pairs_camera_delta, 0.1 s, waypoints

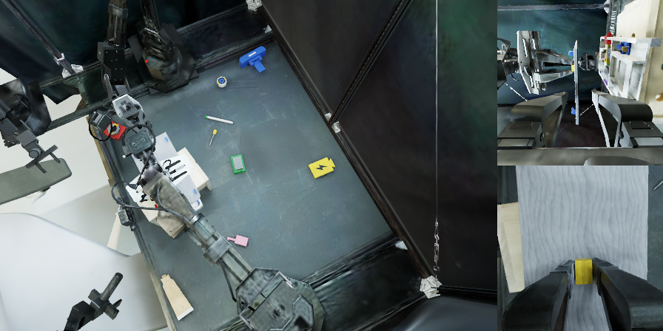R -217 26 824, -22 -8 97, 86 -48 15, 14. L -273 -70 875, 49 84 -23, 0 27 96, 30. Camera 1037, 0 -30 -95

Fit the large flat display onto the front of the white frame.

R: position x=+1 y=+0 z=+0 rotation rx=+0.1 ry=+0.3 rz=+0.4 grip=-14 | L: position x=+3 y=+5 z=-4 rotation rx=-1.1 ry=-0.5 rz=-0.5 grip=+1
